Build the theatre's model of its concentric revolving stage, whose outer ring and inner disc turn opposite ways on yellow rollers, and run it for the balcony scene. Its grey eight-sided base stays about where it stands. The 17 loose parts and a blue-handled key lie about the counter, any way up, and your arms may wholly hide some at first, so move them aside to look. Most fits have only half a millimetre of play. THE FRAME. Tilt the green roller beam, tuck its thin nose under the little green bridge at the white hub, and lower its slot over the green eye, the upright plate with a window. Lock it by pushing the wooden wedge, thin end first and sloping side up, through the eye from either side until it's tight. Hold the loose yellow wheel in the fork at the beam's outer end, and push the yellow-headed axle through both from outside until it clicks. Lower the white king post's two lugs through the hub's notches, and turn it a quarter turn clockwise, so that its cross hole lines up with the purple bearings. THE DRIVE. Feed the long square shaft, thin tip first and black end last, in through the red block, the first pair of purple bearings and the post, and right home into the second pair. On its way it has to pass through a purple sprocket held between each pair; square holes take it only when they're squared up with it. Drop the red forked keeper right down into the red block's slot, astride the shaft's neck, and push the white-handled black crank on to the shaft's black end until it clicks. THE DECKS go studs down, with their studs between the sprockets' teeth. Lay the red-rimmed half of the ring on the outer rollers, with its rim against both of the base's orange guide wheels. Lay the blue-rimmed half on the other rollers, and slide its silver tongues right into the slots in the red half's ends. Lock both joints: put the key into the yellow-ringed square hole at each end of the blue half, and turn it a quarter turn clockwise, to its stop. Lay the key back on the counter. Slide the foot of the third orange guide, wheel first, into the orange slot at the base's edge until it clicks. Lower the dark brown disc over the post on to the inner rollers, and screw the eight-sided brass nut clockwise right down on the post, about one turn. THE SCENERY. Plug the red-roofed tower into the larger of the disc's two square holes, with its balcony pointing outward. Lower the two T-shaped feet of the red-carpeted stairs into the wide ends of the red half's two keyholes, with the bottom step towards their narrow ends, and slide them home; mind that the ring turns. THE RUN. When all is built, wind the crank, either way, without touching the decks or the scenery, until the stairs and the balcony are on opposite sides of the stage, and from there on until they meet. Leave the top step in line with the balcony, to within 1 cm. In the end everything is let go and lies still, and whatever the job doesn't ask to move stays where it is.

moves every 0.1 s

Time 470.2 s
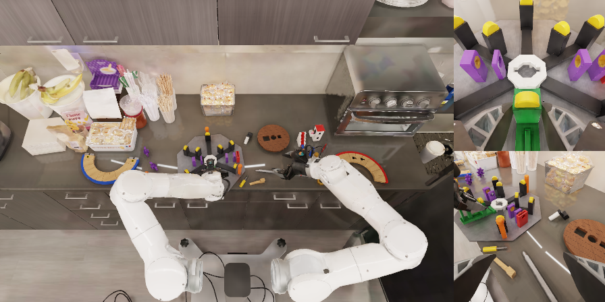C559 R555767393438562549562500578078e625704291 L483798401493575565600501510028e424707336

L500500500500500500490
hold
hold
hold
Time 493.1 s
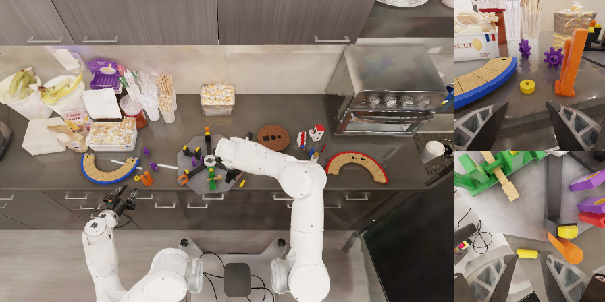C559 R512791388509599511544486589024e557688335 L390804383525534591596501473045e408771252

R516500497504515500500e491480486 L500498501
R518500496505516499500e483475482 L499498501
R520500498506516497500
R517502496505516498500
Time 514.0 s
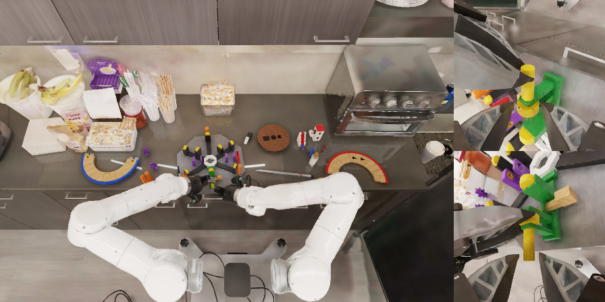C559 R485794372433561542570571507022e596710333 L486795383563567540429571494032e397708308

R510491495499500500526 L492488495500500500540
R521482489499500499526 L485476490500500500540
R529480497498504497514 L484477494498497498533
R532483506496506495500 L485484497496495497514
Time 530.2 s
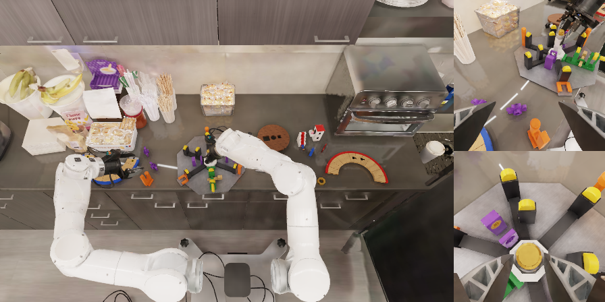C559 R480791416461587530561500579030e555703342 L407767396563561548560500420077e388716289

R502502498
R501502498
R499502498
R499502498
R499502499e494497499
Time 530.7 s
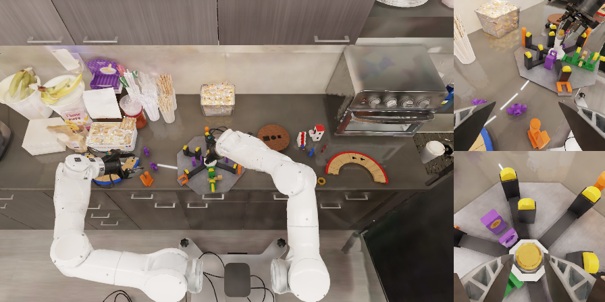C559 R480791416461587531561500579030e555703342 L407767396563561548560500420077e388716289

R499501500e493497499
R500501500
R501501501
hold
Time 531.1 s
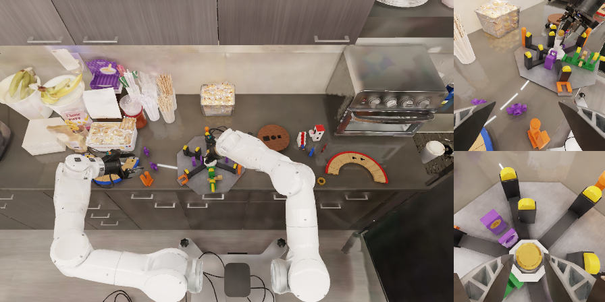C559 R480791416461587530561500579030e554702342 L407767396563561548560500420077e388716289

R502500500
R502501499
R502501498
R501501499
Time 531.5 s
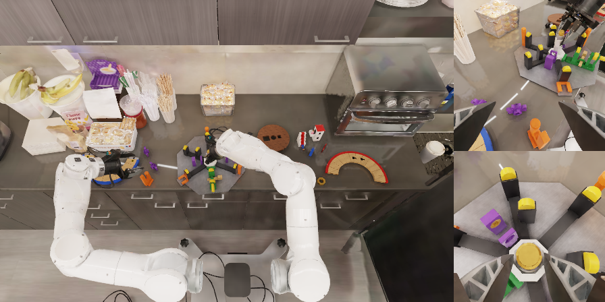C559 R480791416461587531561500579030e554702342 L407767396563561548560500420077e388716289

R500501499
hold
Re496498499
Re496498499
hold
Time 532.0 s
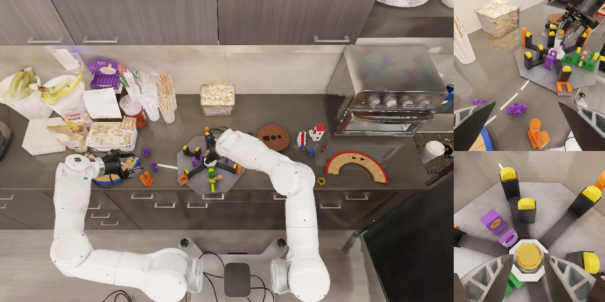C559 R480791416461587531561500579030e554702342 L407767396563561548560500420077e388716289

hold
R500502500
R500504500
R500506499
R500508499
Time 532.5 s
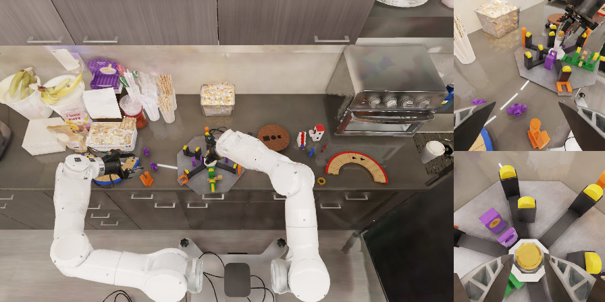C559 R480793416461587530561500579030e553702342 L407767396563561548560500420077e388716289

R500506500
R500506500
R500506500
R500506499
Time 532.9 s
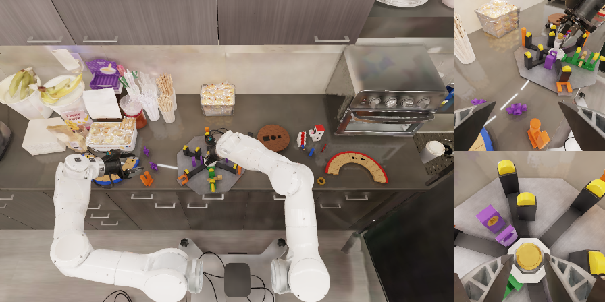C559 R480795416461587530561500579030e553703342 L407767396563561548560500420077e388716289

R500505500
R500504500e494498499
R500502500e494497498
R500500500
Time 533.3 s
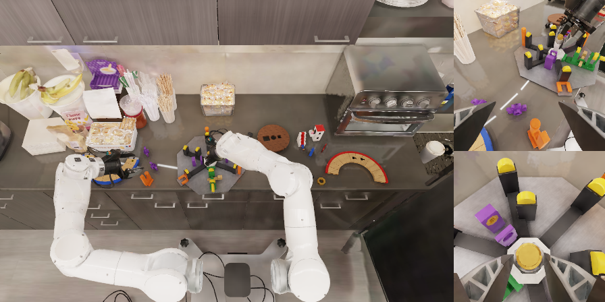C559 R480795416461587530561500579030e552703342 L407767396563561548560500420077e388716289

hold
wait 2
R500500500500508500490
R501500501500516500490
R500500500500518500490
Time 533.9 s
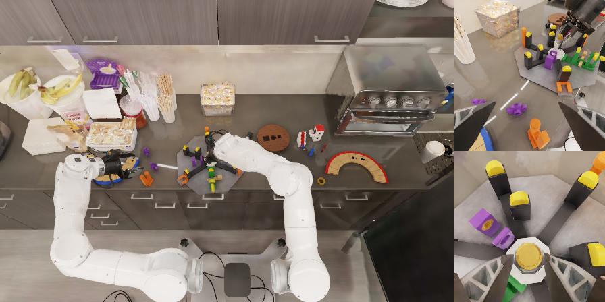C559 R480795416466587536573501568030e551702342 L407767396563561548560500420077e388716289

R500500500500519500490
R500500500501519500490
R500500500501518500490
R500500500500518500490
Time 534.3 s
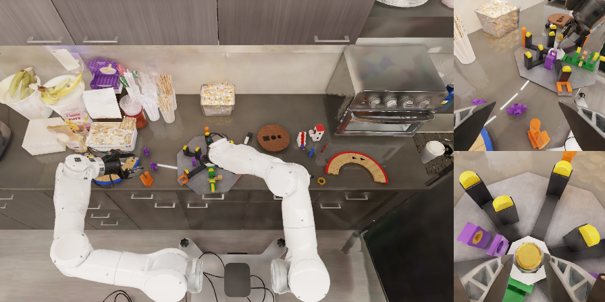C559 R480795416477587544589501545030e549702341 L407767396563561548560500420077e388716289

R500500500500518500490
R500500500500518500490
R500500500500519499490
R500500500500516499490e497518505
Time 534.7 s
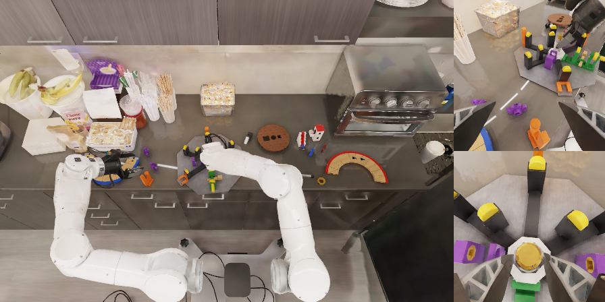C559 R480795416491587549598500519030e545704341 L407767396563561548560500420077e388716289

R499500500500512500490e503520507
R500500500500510502490
R500500500500508501490
R500500501500505500490
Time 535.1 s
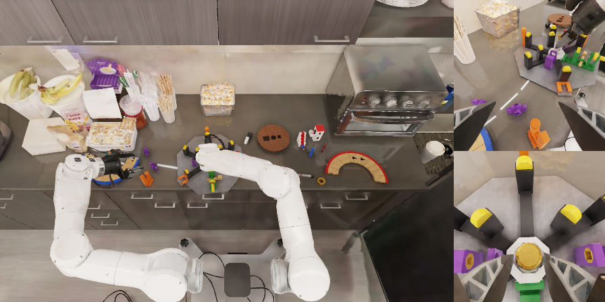C559 R481795416496587550600500506030e544709343 L407767396563561548560500420077e388716289

R499500501e502508502
Re504507503
hold
R500500500500500501514
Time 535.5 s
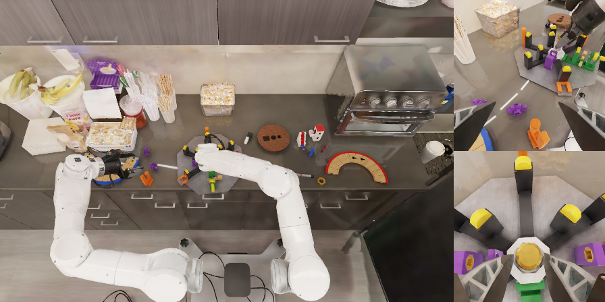C559 R480795416497587550600500506031e545711343 L407767396563561548560500420077e388716289

R500500500500500500514
R500500501500500500511
hold
hold
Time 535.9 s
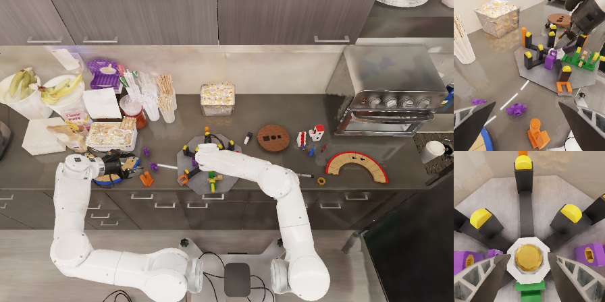C559 R480795416497587550600500506042e545711343 L407767396563561548560500420077e388716289

hold
R500500500500493500500
R499500500500485500500
R503499501500483500500
R504499501500483500500
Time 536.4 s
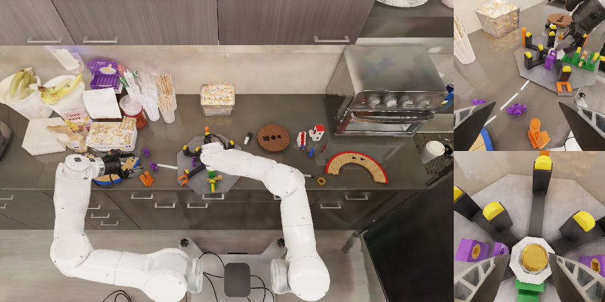C559 R479795416486587548596501527042e550709343 L407767396563561548560500420077e388716289

R504500501500484499500
R503500501500484499500
R502500501500483500500
R504500501500483500500
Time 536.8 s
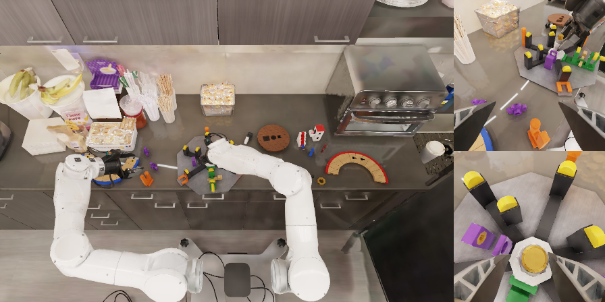C559 R479795416474587542586501551042e554707343 L407767396563561548560500420077e388716289

R504500501500484499500e503491498
R503500501501484499500e499490497
R503499503501483499500
R503500502500483499500
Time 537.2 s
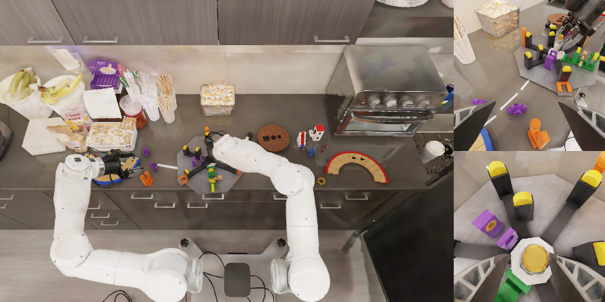C559 R479795415464587534570501572042e555705343 L407767396563561548560500420077e388716289

R504499503501492499500
R504501502
hold
hold
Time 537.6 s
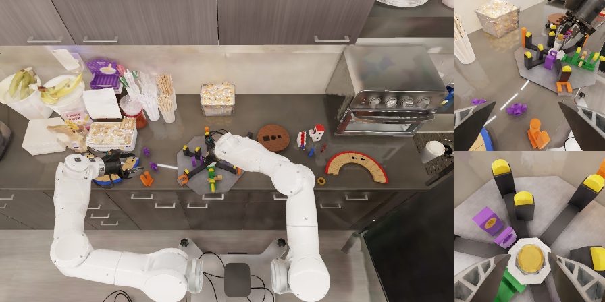C559 R479795416463587533567500575042e555706343 L407767396563561548560500420077e388716289

hold
hold
R501500500500500500460
R501500500500500500460
R501500500500500500471
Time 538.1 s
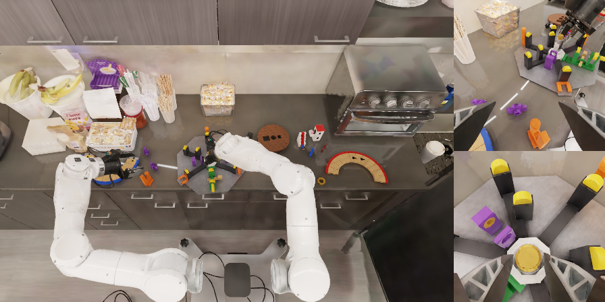C559 R480795416463587533567500574030e555705343 L407767396563561548560500420077e388716289

R500500500500500500471
R500500500500500500471
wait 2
R500500500500507500490
R500500500500514500490
R500500500500516500490
R500500500500516500490
